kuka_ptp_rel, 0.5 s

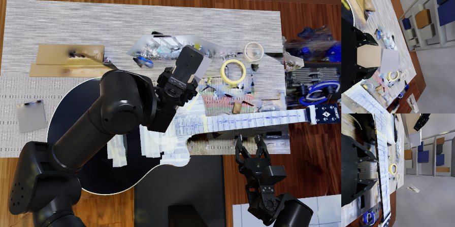R joints 35 -36 34 -140 -23 17 -52, 306 -138 110, 92 -2 -40, -3 -100 0, 53. L joints -43 42 -39 -113 111 67 60, 482 102 217, 56 -31 -77, -47 -88 1, 61. Camera 292 194 869, 13 -9 -99, 0 -100 9

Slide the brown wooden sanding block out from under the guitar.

R: PTP_REL {A1 -4.01, A2 8.24, A3 3.76, A4 21.68, A5 8.21, A6 -16.72, A7 2.60}
R: GRIP(52.2)
L: GRIP(39.9)
